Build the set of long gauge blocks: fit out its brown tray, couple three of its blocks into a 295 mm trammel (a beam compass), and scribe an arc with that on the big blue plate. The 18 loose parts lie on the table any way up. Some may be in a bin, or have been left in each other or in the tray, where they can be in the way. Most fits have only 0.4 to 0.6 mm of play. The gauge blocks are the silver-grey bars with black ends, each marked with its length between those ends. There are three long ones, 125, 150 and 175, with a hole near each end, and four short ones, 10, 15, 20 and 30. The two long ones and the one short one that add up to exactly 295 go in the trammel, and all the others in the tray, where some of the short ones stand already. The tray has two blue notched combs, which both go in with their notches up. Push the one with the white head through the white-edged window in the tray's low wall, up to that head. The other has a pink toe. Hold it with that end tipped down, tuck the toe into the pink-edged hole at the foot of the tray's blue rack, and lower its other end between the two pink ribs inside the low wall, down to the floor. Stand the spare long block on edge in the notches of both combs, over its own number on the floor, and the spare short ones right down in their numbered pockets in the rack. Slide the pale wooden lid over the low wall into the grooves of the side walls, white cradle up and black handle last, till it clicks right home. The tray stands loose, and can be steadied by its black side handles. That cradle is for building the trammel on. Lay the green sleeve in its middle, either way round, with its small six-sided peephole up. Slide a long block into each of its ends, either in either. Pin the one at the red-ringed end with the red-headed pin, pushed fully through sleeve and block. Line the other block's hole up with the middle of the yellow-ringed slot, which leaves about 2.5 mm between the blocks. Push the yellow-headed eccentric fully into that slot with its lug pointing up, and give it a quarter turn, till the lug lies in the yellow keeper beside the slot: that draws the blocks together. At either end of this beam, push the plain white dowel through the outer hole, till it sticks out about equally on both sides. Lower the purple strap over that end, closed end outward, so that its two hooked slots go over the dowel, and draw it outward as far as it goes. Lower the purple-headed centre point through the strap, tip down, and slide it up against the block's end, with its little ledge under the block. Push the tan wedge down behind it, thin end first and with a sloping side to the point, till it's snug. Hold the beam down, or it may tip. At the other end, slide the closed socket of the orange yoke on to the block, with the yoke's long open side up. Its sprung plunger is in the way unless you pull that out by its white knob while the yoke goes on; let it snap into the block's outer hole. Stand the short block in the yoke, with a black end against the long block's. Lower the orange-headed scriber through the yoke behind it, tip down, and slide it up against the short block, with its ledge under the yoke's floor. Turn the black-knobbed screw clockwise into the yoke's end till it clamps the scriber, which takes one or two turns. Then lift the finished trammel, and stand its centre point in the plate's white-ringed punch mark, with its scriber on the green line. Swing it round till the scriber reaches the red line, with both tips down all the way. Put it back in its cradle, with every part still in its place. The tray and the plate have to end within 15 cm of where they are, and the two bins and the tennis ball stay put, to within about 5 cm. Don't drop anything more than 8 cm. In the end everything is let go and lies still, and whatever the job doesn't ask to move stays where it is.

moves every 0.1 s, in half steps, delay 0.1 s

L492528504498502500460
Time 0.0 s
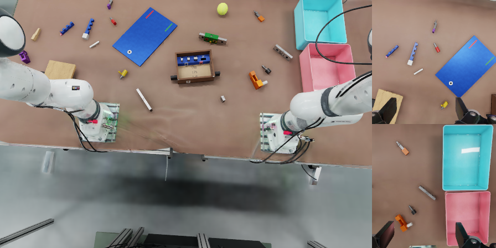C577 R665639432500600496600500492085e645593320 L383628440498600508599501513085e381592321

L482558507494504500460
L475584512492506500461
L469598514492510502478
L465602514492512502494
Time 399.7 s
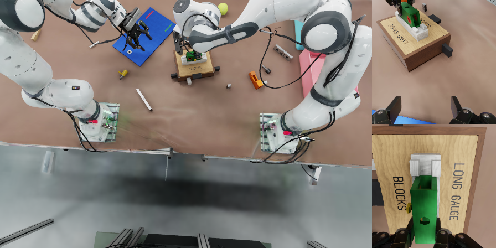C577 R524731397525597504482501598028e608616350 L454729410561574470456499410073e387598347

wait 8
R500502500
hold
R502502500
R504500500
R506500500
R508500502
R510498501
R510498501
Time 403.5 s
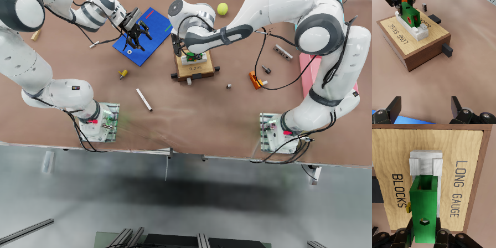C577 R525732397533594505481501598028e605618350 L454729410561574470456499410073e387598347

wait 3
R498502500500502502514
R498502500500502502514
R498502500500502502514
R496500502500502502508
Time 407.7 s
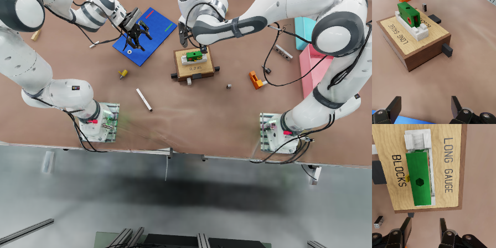C577 R534721400528596504490499600042e613609344 L454729410561574470456499410073e387598347

R578506501506518506500
R580506501506520506500
R588508503506522508500
R572504504506518506500
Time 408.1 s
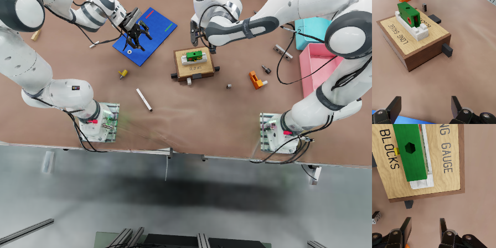C577 R546723401526597503497498600042e620604340 L454729410561574470456499410073e387598347

R577504507506520506500
R579504507504520506500
R585506509504522508500
R569504508504516506500
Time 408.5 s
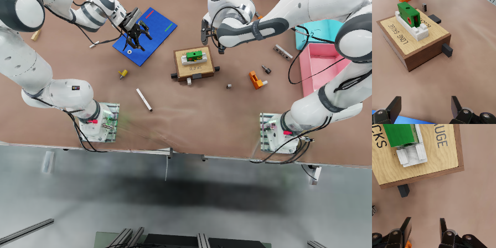C577 R558725402524597503506496600042e624600335 L454729410561574470456499410073e387598347

R573502510504516506500
R575502510504516508500
R583504511504518508500
R567500510504514506500
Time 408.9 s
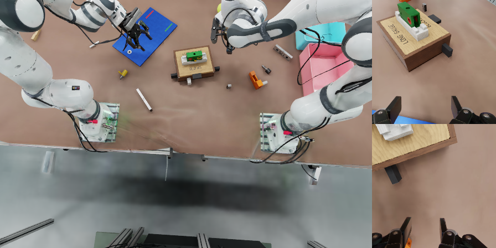C577 R569728404521598502515495599042e628598330 L454729410561574470456499410073e387598347

R569500510504514506500
R571502510504516508500
R579504513505518510500
R565500512502514508500
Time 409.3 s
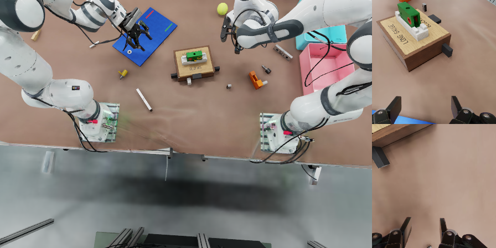C577 R581730405519598502523494597042e630596326 L454729410561574470456499410073e387598347

R569500512502514508500
R569500514502514508500
R577502515504516508500
R561500512504512506500
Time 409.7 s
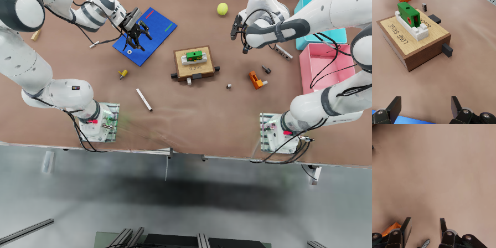C577 R593732407516599501531494595042e632595323 L454729410561574470456499410073e387598347

R565502512502514506500
R567502512502516508500
R577504515503518510500
R561500514502512508500
